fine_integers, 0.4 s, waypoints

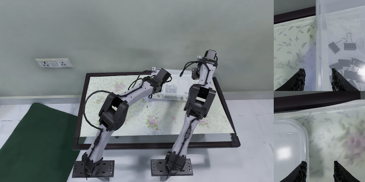R 510 -419 103, 42 -10 -90, -15 -99 4, 35. L 463 -124 104, 67 3 -74, -14 -98 -17, 34. Camera -153 -37 938, 56 0 -83, -2 -100 -2
50966,-41902,10257,29873,-2058,6670,3485,46257,-12429,10437,-28153,2922,-10843,3394

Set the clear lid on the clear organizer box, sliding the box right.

51430,-40558,11062,30366,-1701,6802,3606,46156,-12131,11249,-28074,2659,-10700,3602
